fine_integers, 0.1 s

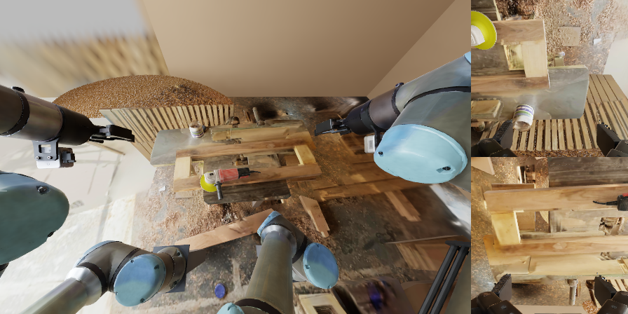R 377 -343 436, 48 -1 -88, -1 100 -2, 88. L 365 347 438, 49 0 -87, -2 100 -1, 88. Camera 72 5 768, 54 -5 -84, -6 -100 3
37694,-34260,43574,-229,26408,-174,8760,36548,34682,43786,-231,26312,-11,8760

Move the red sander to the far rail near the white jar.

37694,-34260,43574,-229,26408,-174,8760,36594,34103,43532,74,26385,-5,8760
